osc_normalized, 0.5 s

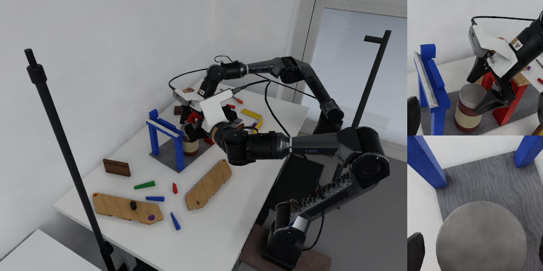R 437 66 123, 21 47 -86, 91 -42 0, 88. L 308 201 293, 75 -59 -28, -56 -80 21, 88. Camera -27 787 775, 38 -68 -63, -87 -49 0

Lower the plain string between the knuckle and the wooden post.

[-0.039, -0.061, 0.114, 0.000, 0.000, 0.000, -1.00, -0.001, -0.005, 0.001, 0.003, -0.005, -0.005, -1.00]
